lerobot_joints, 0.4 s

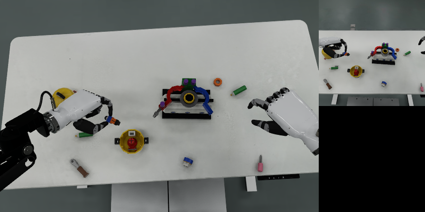R joints 69 -88 -2 123 -86 -21 7, 349 -202 281, 10 73 -68, 81 34 48, 31, tips -42 124 188, -44 174 205, -49 122 151, -69 128 142, -89 134 133. L joints -91 66 24 -107 58 -3 -8, 362 168 191, -17 -69 -71, 90 -40 16, 17, tips 37 101 197, 41 155 210, 44 111 155, 65 115 148, 87 119 142. Camera 158 27 959, 30 0 -95, 0 -100 0
{"right_j1.pos": 69.1, "right_j2.pos": -87.7, "right_j3.pos": -1.7, "right_j4.pos": 123.4, "right_j5.pos": -86.2, "right_j6.pos": -20.6, "right_j7.pos": 6.7, "right_grip.pos": 33, "right_thumb_x.pos": -41.8, "right_thumb_y.pos": 123.9, "right_thumb_z.pos": 188.1, "right_index_x.pos": -44.5, "right_index_y.pos": 174.2, "right_index_z.pos": 205.0, "right_middle_x.pos": -49.3, "right_middle_y.pos": 121.8, "right_middle_z.pos": 151.5, "right_ring_x.pos": -68.9, "right_ring_y.pos": 128.0, "right_ring_z.pos": 141.7, "right_little_x.pos": -88.7, "right_little_y.pos": 134.4, "right_little_z.pos": 132.8, "left_j1.pos": -90.8, "left_j2.pos": 66.0, "left_j3.pos": 23.9, "left_j4.pos": -106.9, "left_j5.pos": 58.3, "left_j6.pos": -3.3, "left_j7.pos": -7.7, "left_grip.pos": 17, "left_thumb_x.pos": 37.5, "left_thumb_y.pos": 101.4, "left_thumb_z.pos": 197.4, "left_index_x.pos": 40.6, "left_index_y.pos": 155.3, "left_index_z.pos": 209.9, "left_middle_x.pos": 43.8, "left_middle_y.pos": 111.4, "left_middle_z.pos": 154.9, "left_ring_x.pos": 65.5, "left_ring_y.pos": 115.3, "left_ring_z.pos": 148.4, "left_little_x.pos": 87.0, "left_little_y.pos": 118.6, "left_little_z.pos": 142.2}

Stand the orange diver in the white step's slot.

{"right_j1.pos": 69.7, "right_j2.pos": -85.0, "right_j3.pos": -1.1, "right_j4.pos": 123.8, "right_j5.pos": -89.8, "right_j6.pos": -22.3, "right_j7.pos": 5.0, "right_grip.pos": 30, "right_thumb_x.pos": -41.8, "right_thumb_y.pos": 123.8, "right_thumb_z.pos": 188.2, "right_index_x.pos": -44.4, "right_index_y.pos": 174.8, "right_index_z.pos": 205.0, "right_middle_x.pos": -49.2, "right_middle_y.pos": 121.8, "right_middle_z.pos": 151.4, "right_ring_x.pos": -68.9, "right_ring_y.pos": 128.0, "right_ring_z.pos": 141.6, "right_little_x.pos": -88.7, "right_little_y.pos": 134.4, "right_little_z.pos": 132.7, "left_j1.pos": -91.4, "left_j2.pos": 63.7, "left_j3.pos": 22.4, "left_j4.pos": -105.8, "left_j5.pos": 55.8, "left_j6.pos": -3.8, "left_j7.pos": -9.1, "left_grip.pos": 0, "left_thumb_x.pos": 37.5, "left_thumb_y.pos": 101.3, "left_thumb_z.pos": 197.4, "left_index_x.pos": 40.6, "left_index_y.pos": 155.2, "left_index_z.pos": 209.9, "left_middle_x.pos": 43.8, "left_middle_y.pos": 111.4, "left_middle_z.pos": 154.9, "left_ring_x.pos": 65.5, "left_ring_y.pos": 115.3, "left_ring_z.pos": 148.4, "left_little_x.pos": 87.0, "left_little_y.pos": 118.6, "left_little_z.pos": 142.2}
